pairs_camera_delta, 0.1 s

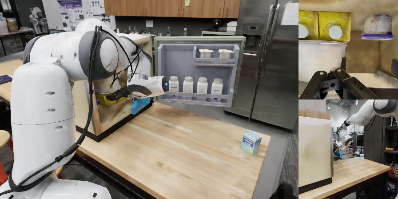R -196 -25 1037, -78 11 61, -53 38 -75, 73. Camera 622, -4 -90 -44

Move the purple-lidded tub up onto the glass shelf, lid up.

position x=-23 y=+45 z=-3 rotation rx=-3.3 ry=+0.6 rz=-6.6 grip=-1
